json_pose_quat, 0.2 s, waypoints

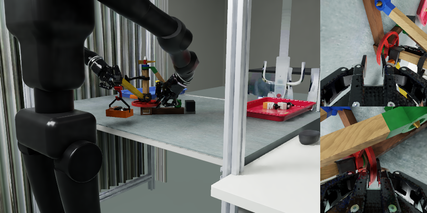R 429 -40 47, -10 70 -71, 10 -70 -71, 14. L 402 178 106, 25 -72 -65, 28 -59 76, 28. Camera -503 -952 289, 71 68 -19, 69 -72 -1
{"right": {"position": [0.429, -0.040, 0.047], "rotation": [0.381, -0.922, -0.065, 0.029], "gripper": 0.014}, "left": {"position": [0.402, 0.178, 0.106], "rotation": [0.414, 0.889, 0.185, 0.055], "gripper": 0.028}}

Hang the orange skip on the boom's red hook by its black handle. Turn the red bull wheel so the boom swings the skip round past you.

{"right": {"gripper": 0.008}, "left": {"position": [0.403, 0.199, 0.115], "rotation": [0.418, 0.881, 0.211, 0.066]}}
